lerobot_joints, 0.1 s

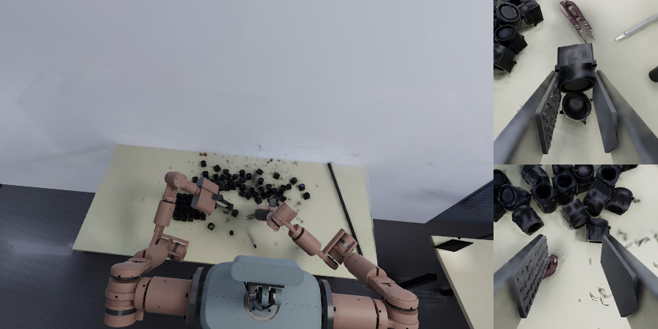R joints -56 102 38 -90 -8 100 54, 469 -48 74, 56 -2 -83, -4 -100 0, 43. L joints -115 -93 100 -89 -47 101 67, 459 166 64, -4 -70 -71, -100 5 0, 25. Camera -89 40 1396, 51 3 -86, 9 -100 1
{"right_j1.pos": -55.5, "right_j2.pos": 102.4, "right_j3.pos": 37.8, "right_j4.pos": -89.5, "right_j5.pos": -7.8, "right_j6.pos": 100.4, "right_j7.pos": 53.7, "right_grip.pos": 52, "left_j1.pos": -114.9, "left_j2.pos": -92.7, "left_j3.pos": 100.5, "left_j4.pos": -88.7, "left_j5.pos": -47.5, "left_j6.pos": 100.8, "left_j7.pos": 67.0, "left_grip.pos": 31}

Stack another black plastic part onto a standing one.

{"right_j1.pos": -57.9, "right_j2.pos": 100.9, "right_j3.pos": 37.0, "right_j4.pos": -89.4, "right_j5.pos": -10.9, "right_j6.pos": 99.1, "right_j7.pos": 57.6, "right_grip.pos": 54, "left_j1.pos": -114.9, "left_j2.pos": -92.3, "left_j3.pos": 101.2, "left_j4.pos": -88.9, "left_j5.pos": -48.1, "left_j6.pos": 100.2, "left_j7.pos": 66.4, "left_grip.pos": 23}
